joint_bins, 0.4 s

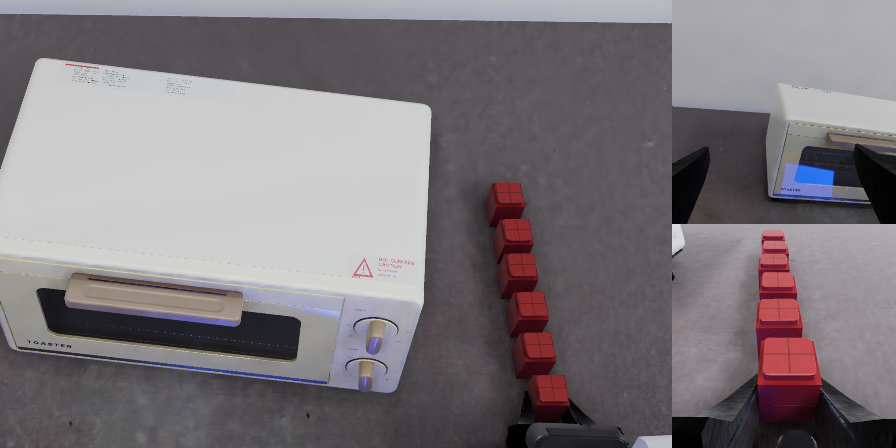R joints 1 114 19 76 3 2, 391 -306 17, 93 -4 -37, -4 -100 -1, 31. L joints 2 16 23 -7 14 -11, 244 265 273, 97 -23 -4, -22 -95 20, 93. Camera -2 -6 921, 55 -10 -83, -5 -99 9

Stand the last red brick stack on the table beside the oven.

129 135 129 134 129 128 136 128 128 128 128 128 128 253
